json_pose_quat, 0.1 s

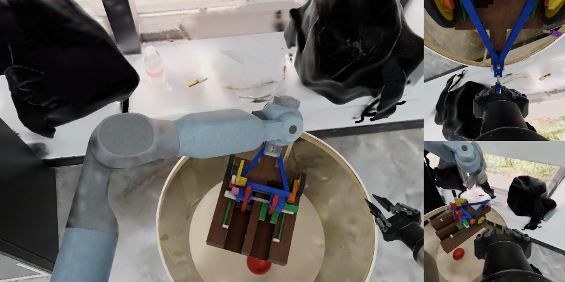R 525 -221 266, 56 57 -61, 77 -63 12, 20. L 727 53 163, 57 6 -82, -11 99 0, 16. Camera 129 17 1232, 37 15 -92, 39 -92 0
{"right": {"position": [0.525, -0.221, 0.266], "rotation": [0.140, -0.799, -0.407, -0.419], "gripper": 0.020}, "left": {"position": [0.727, 0.053, 0.163], "rotation": [0.302, -0.051, 0.952, 0.014], "gripper": 0.016}}

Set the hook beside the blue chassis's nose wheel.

{"right": {"rotation": [0.141, -0.800, -0.407, -0.419]}, "left": {"position": [0.739, 0.058, 0.164], "rotation": [0.309, -0.055, 0.949, 0.017], "gripper": 0.001}}
